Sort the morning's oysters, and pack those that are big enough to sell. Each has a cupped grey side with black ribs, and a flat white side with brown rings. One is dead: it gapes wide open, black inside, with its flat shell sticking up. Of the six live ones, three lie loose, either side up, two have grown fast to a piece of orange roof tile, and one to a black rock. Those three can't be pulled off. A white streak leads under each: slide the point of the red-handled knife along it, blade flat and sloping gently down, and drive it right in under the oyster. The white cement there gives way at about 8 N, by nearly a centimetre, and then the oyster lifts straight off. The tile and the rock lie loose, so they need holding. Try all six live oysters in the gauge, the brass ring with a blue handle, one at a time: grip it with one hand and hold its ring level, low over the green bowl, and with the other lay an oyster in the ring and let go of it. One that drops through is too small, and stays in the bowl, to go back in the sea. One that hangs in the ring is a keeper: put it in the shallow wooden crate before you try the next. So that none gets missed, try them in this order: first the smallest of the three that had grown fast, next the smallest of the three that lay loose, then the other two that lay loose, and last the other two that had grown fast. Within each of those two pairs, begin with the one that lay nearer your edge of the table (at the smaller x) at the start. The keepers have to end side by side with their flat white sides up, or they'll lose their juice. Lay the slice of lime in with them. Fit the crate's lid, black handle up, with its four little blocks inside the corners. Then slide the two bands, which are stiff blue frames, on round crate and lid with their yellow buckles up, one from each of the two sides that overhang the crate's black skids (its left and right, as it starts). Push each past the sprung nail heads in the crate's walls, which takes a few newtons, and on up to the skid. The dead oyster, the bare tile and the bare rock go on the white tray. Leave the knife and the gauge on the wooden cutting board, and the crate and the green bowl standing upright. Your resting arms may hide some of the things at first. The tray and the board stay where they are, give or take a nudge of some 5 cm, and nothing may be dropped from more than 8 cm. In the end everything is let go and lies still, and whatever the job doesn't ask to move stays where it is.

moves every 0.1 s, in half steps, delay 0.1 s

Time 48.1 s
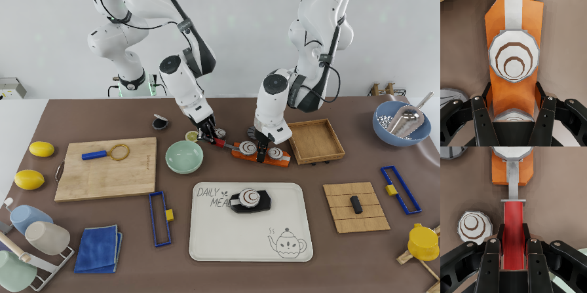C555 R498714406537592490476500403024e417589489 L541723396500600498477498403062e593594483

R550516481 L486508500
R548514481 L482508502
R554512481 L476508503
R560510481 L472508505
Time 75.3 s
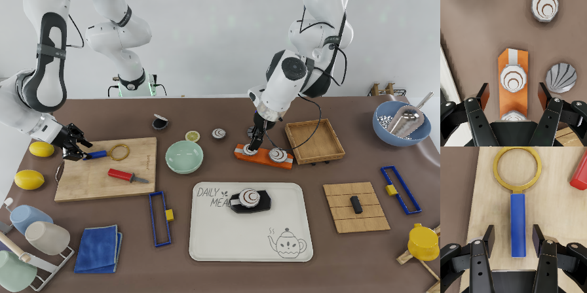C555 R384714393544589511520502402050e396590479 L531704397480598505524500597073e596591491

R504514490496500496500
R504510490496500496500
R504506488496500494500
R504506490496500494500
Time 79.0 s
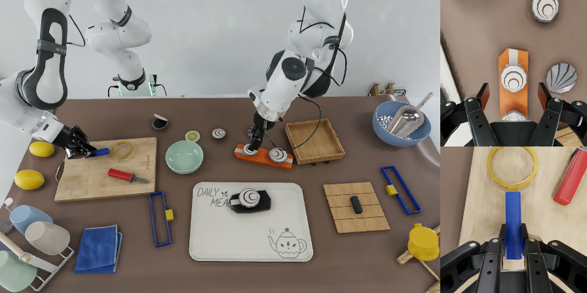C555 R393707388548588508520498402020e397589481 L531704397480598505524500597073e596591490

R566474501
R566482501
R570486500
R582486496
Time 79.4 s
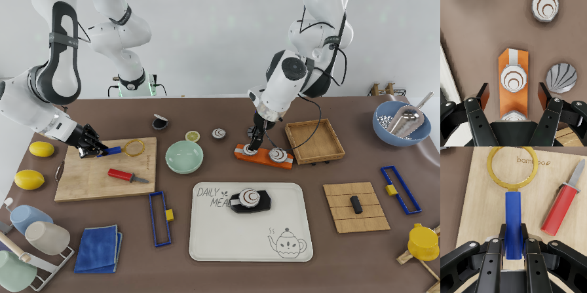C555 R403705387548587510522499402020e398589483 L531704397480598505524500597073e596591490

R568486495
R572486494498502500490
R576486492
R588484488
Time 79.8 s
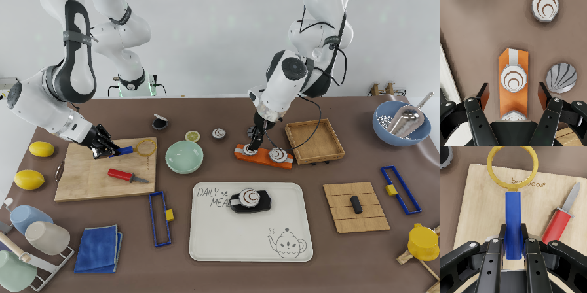C555 R415704387547588512524501403020e399588484 L531704397480598505524500597073e596591490

R572486488496504498490
R576486486496504498490
R580484484496504496490
R590482480496504496490
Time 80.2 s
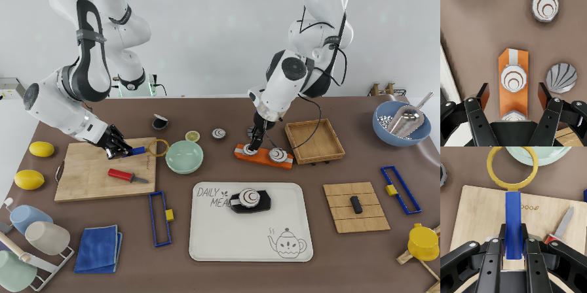C555 R425703386547587513524501403020e401588484 L531704397480598505524500597073e596591490

R570486482496504498490
R566490479
R560494479496504498490
R558496479496504498490
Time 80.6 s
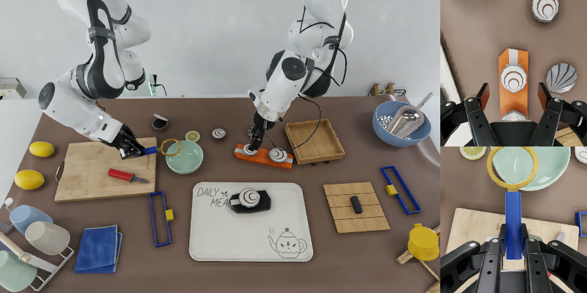C555 R437701385548587512525500403020e403588484 L531704397480598505524500597073e596591490

R550500479
R542506479
R537510477
R530514479
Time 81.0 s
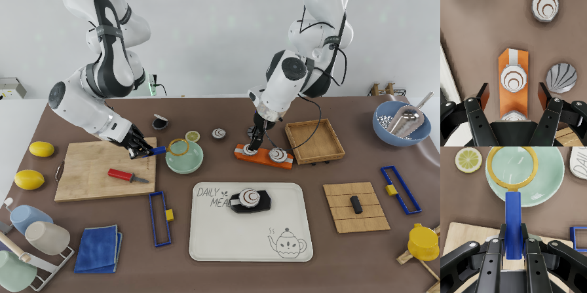C555 R443701384548587512525499403020e404589484 L531704397480598505524500597073e596591490

R528514479
R526512479
R520514480
R514516482
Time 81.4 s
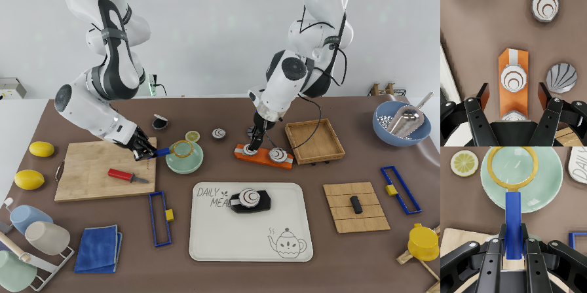C555 R446702384548587512525499403020e406589482 L531704397480598505524500597073e596591490

R510516482
R508514484
R508510484
R508506484
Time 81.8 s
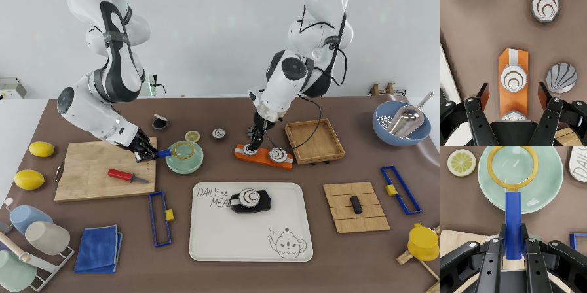C555 R447704383548587512524500403020e406589481 L531704397480598505524500597073e596591490

R508504484
R508502484
R506502488
R504502492
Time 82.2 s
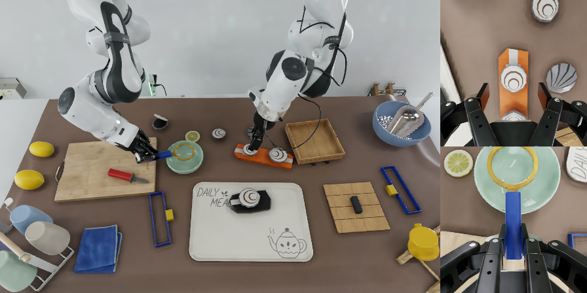C555 R447704382548587511523499403020e407590481 L531704397480598505524500597073e596591490

R500502494
hold
hold
hold
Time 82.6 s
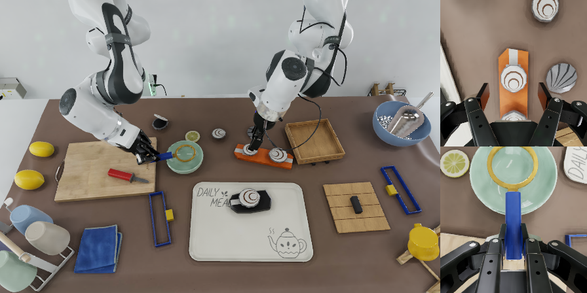C555 R448705381548587510523499403020e407590480 L531704397480598505524500597073e596591490

hold
hold
hold
hold
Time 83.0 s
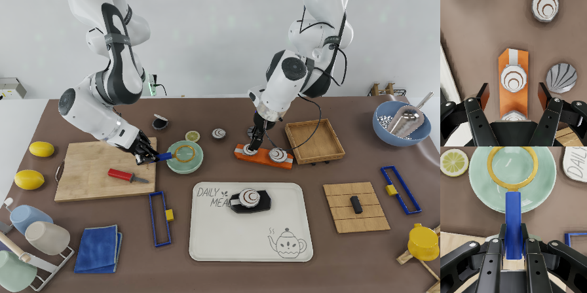C555 R447705381548587510523498403020e407590480 L531704397480598505524500597073e596591490

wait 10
L498520500500502498500
L498536502500506498500
L496542502500506498500
L498546498498506500500
L500542494
L502538494
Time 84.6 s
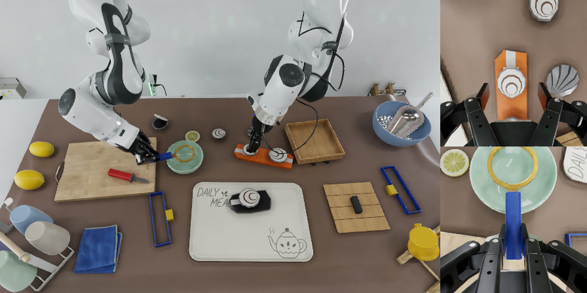C555 R447705381548587510523499403020e407590480 L530709398480598507526498597073e595592488

L504532496
L504530498
L504524498494502498500
L504524500494502498500
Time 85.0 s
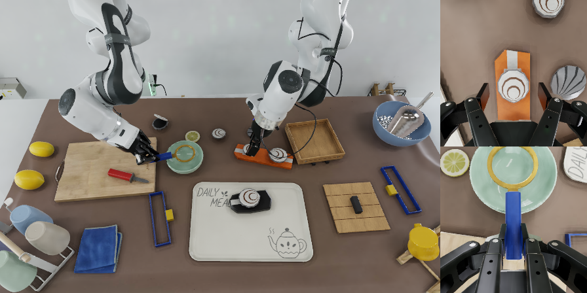C555 R448705381548587510523499403020e407590480 L530713397479598508526498596073e594593485

L504524500494502498500
L506522500494502498500
L508518498494502498500
L508514498494502498500
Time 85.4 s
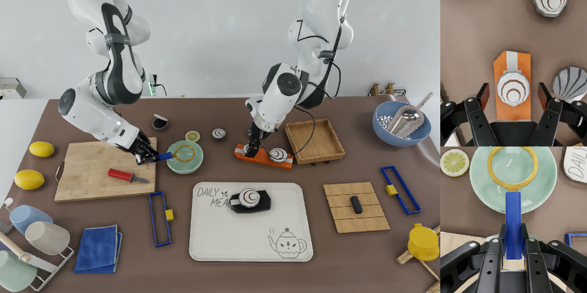C555 R448705381548587510523499403020e407590480 L529715397479598508526498596073e594593484

L508510498494502498500
L508508498494502498500
L508508498494502498500
L508506500494502498500
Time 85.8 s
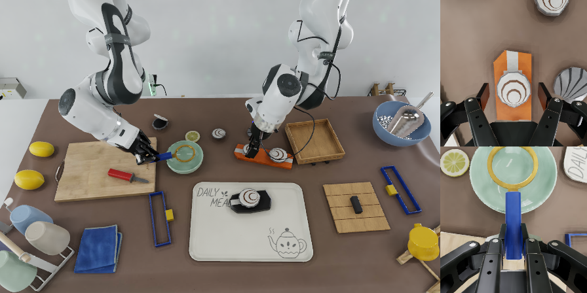C555 R448705381548587510523499403020e407590480 L529716397479598507526498596073e594593483

L506504500
hold
L502496502
L500494502
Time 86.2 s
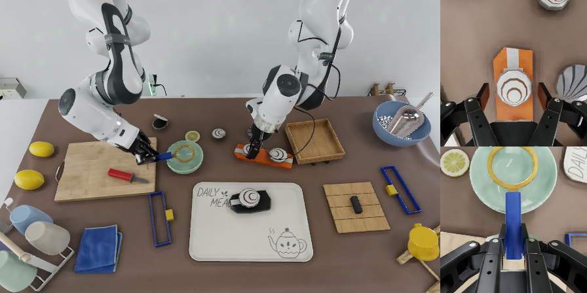C555 R448705381548587510523499403020e407590480 L530717397480598506527500596073e594593483

L500494502
L500494502
L500494502
L500496502
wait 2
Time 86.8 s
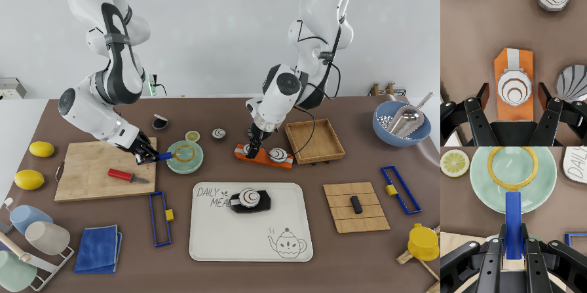C555 R448704381548587510523498403020e407590480 L530716397480598505527501596073e594593484

hold
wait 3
L500500500500498500460
L500500500500498500460
L500500500500498500460
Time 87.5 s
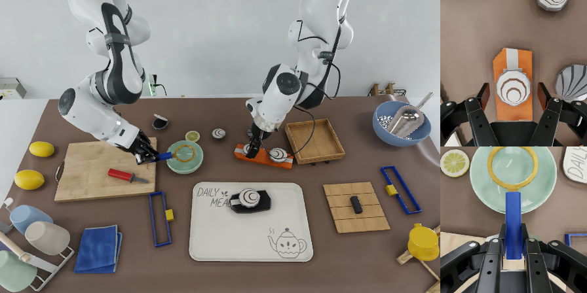C555 R448704381548587510523498403020e407590480 L530716397480598505527501596055e594593484

L500500500500498500460
L500500500500500500460
L500500500500500500460
L500500500500498500460
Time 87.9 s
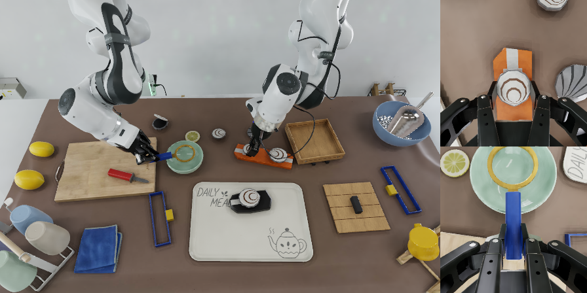C555 R448704381548587510523498403020e407590480 L530716397480598505527501596051e594593484

hold
hold
hold
hold
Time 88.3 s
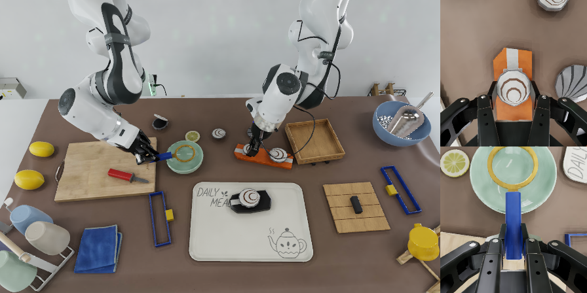C555 R448704381548587510523499403020e407590480 L530716397480598505527501596051e594593485

L500482500
L500462500
L480446498500492500490
L460434495502484500490
L438438491504472500490
L422448486504464500490
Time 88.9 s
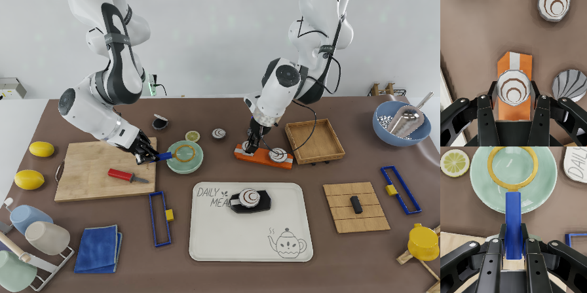C555 R447704381548587510523499403020e407590480 L528710397480598502521502598051e594592487

L410460482504460500490
L402470480504460500490
L416482478504468500490
L413490472506470502490
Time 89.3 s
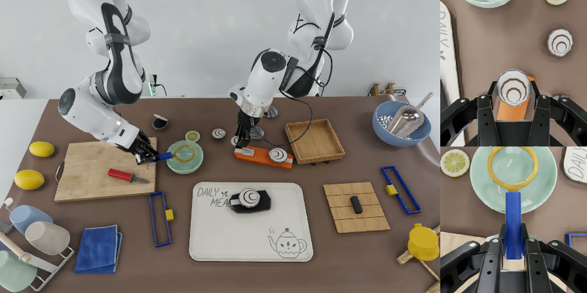C555 R447704381548587510523499403020e407590480 L517702396480598497500503600051e593592488

L409494468506470502490
L405496464506470502490
L395494464504468502490
L391494464504468500490
